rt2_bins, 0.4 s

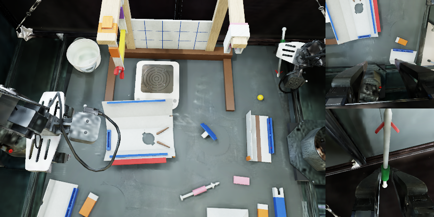R 356 -377 70, 60 12 -79, 5 98 18, 15. L -60 240 279, -1 -15 -99, -100 0 1, 57. Camera -183 23 836, 36 2 -93, 5 -100 0

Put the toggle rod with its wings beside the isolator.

0 135 137 141 180 117 108 255 128 128 128 128 128 128 9
